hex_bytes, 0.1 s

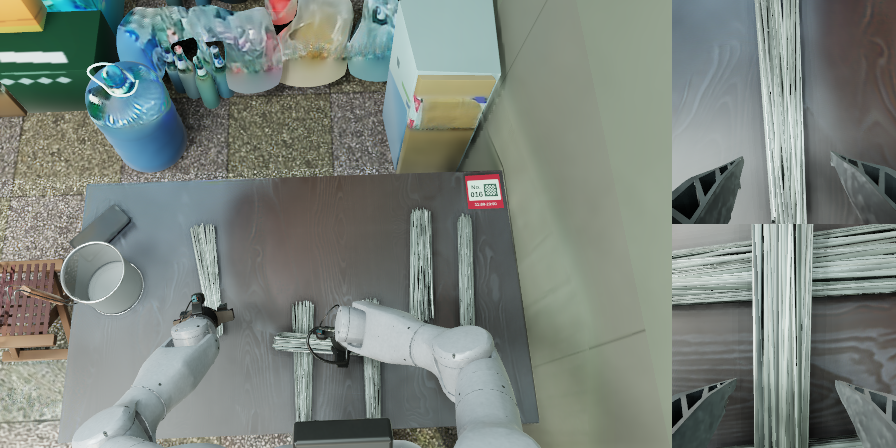R 8 1520 232, -17 98 2, 8 -1 100, 68. L -319 1490 308, -10 87 49, 98 0 20, 60. Camera 1571, 0 94 34, 100 0 0

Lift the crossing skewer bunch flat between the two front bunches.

7FC80481C8008008002AD80080080080080080042F
